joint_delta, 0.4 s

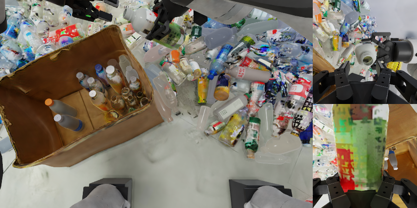R joints 26 17 6 -104 39 135 54, 557 132 479, 2 57 -82, -100 4 0, 59. L joints -1 10 17 -109 -58 89 -11, 560 242 544, -3 -86 -50, -1 -50 86, 52. Camera 172 104 938, 29 2 -96, 1 -100 -1

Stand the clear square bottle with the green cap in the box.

R506498494501489491510460 L503501500500499498500500
